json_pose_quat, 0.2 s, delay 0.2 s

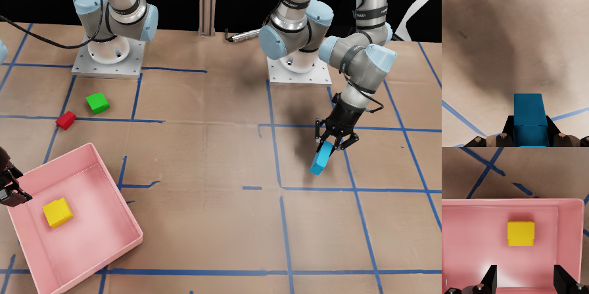R 644 -395 216, -1 0 -100, -83 -56 0, 60. L 452 376 70, 44 -22 -87, 46 89 0, 31. Camera 877 -5 825, -49 7 -87, 1 100 7
{"right": {"position": [0.644, -0.395, 0.216], "rotation": [0.001, 0.883, -0.469, -0.003], "gripper": 0.060}, "left": {"position": [0.452, 0.376, 0.070], "rotation": [0.250, 0.228, 0.939, -0.059], "gripper": 0.031}}

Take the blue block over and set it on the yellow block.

{"right": {"position": [0.613, -0.290, 0.218], "rotation": [0.001, 0.878, -0.478, -0.004]}, "left": {"position": [0.478, 0.236, 0.130], "rotation": [0.243, 0.315, 0.914, -0.082], "gripper": 0.000}}
